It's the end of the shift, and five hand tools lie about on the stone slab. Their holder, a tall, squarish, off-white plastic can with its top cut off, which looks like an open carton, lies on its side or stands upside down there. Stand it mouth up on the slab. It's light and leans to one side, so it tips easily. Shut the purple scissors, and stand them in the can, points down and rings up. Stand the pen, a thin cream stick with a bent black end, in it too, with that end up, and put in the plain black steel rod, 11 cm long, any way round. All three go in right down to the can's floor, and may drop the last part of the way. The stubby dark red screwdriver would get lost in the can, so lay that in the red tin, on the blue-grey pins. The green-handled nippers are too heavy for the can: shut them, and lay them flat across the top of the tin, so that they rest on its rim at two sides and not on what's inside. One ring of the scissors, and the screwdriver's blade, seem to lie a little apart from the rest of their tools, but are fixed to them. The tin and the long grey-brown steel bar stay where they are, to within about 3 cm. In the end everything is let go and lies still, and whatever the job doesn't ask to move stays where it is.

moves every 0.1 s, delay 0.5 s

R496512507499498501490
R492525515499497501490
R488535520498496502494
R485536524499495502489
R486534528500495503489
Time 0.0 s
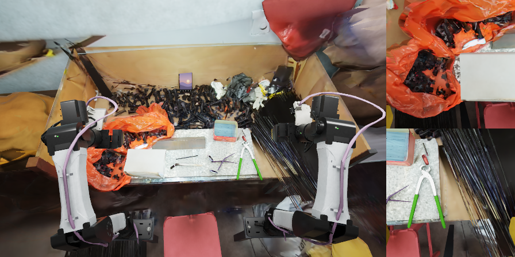C559 R589671343497589546600502502095 L420670338499589546600501500094

R486533529501495503494
R485534529501495503489
R483534528501495504489
R483533527501495504494
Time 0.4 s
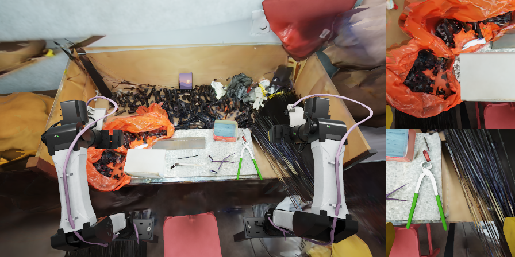C559 R586681346494591542600503506081 L420670338499589546600501500094

R483534528501495504489
R483535528501495504489
R483535527501495504494
R482535527500494504489
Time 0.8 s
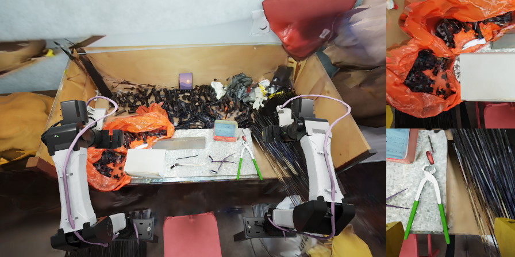C559 R582693354491591540599505511065 L420670338499589546600501500094

R482535526500494504490
R482533525500494504494
R486524517500495504500
R487520515501496504489
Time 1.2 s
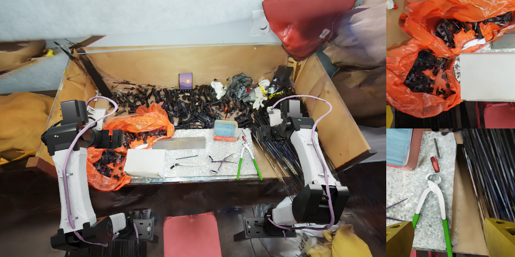C559 R579705361487592538599507515055 L420670338499589546600501500094

R488517512501496503489
R488518511500496503494
R488518508498496503500
R489516506498496503500
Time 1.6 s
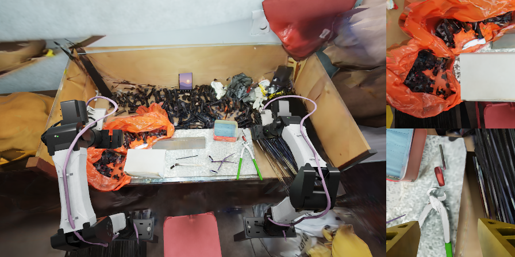C559 R575716368484592535598510519045 L420670338499589546600501500094

R490513505499496502500
R490510505499496502500
R490510504499496502500
R490511503499496502500
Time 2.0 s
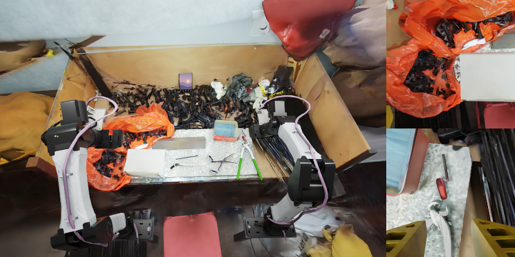C559 R573720372482591536597511521035 L420670338499589546600501500094

R491510504499496502500
R492507502499497502500
R492506500499497502500
R493504500499497501500
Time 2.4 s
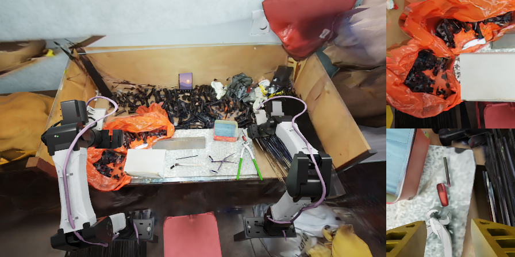C559 R572723373481592535597512522035 L420670338499589546600501500094

R493503499499497501500
R493504498498497501500
R493504498498497501500
R494503498499498501500
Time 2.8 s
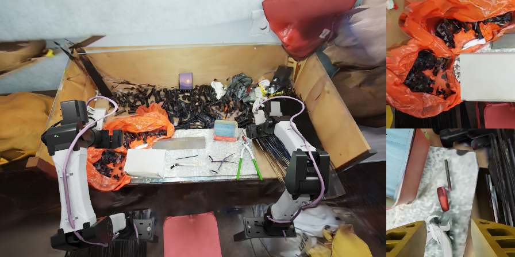C559 R572725374480591535597512522035 L420670338499589546600501500094

R496501499
hold
hold
hold
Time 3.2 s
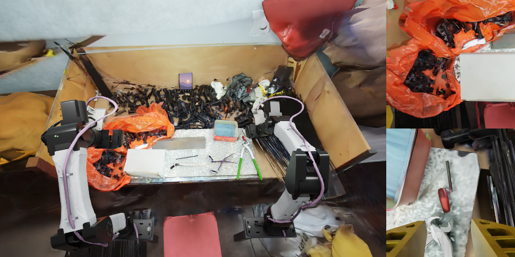C559 R571725374479591535596513524035 L420670338499589546600501500094

hold
R497514503499501500500
R494527507499502500500
R494529507
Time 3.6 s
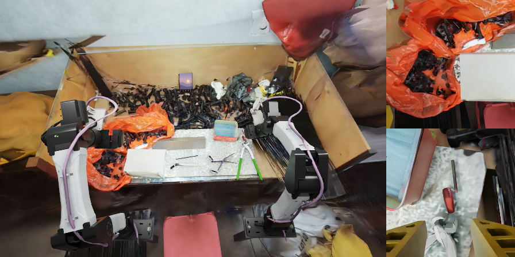C559 R570726374478591534596513525035 L420670338499589546600501500094

R495530507500504500500
R497524509502505500500
R498520511503506500500
R499517510502505499500
R500515508502504499500
R501513506501504499500
R502512505501504499500
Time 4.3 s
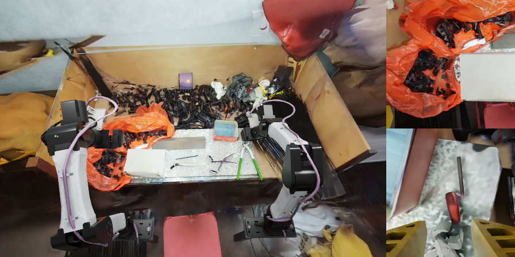C559 R567735375478592532596515525035 L420670338499589546600501500094

R503510503501503499500
R502512502
R501514501
R501515500
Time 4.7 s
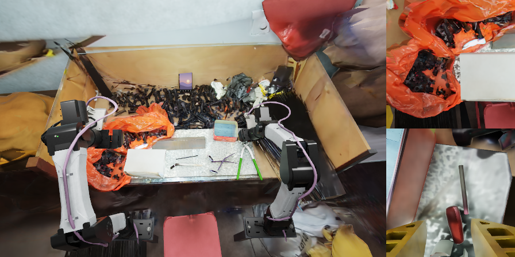C559 R566740378478591534596515524035 L420670338499589546600501500094

R500516499498502499500
R500511499
R500506501
R501505501
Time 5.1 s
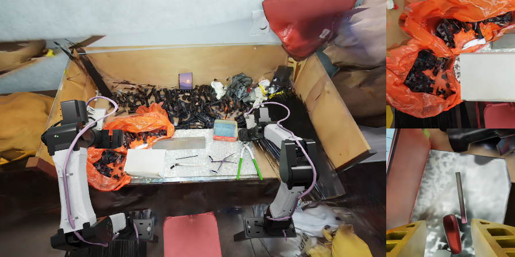C559 R566741379478591536596514523034 L420670338499589546600501500094

R501505501
R501505501
R501505501
R500505500
